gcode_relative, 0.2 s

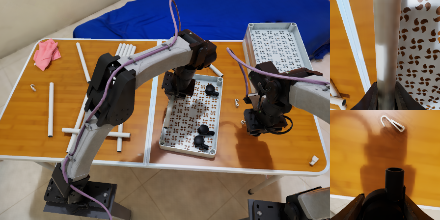R 230 -218 95, 0 0 -100, 21 -98 0, 37. L 338 53 87, 0 26 -97, -8 -96 -26, 15. Camera -78 0 731, 49 10 -87, 11 -99 -5

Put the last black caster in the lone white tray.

T1 G91 G1 X0.0 Y0.0 Z0.0 A0.2 B0.1 C-0.1 S30.3
T2 G91 G1 X-3.4 Y-0.8 Z-29.8 A-0.2 B0.0 C-0.6 S0.0
